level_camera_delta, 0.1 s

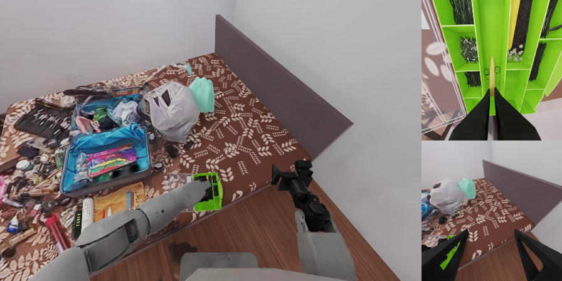R 293 609 291, -3 37 93, 100 4 1, 89. L -36 998 280, 1 100 2, 100 -1 7, 8. Base. Camera 1038, 0 83 56, 100 0 0

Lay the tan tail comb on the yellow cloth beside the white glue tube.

R500500500500500500500 L502474503505500494495 B500500500
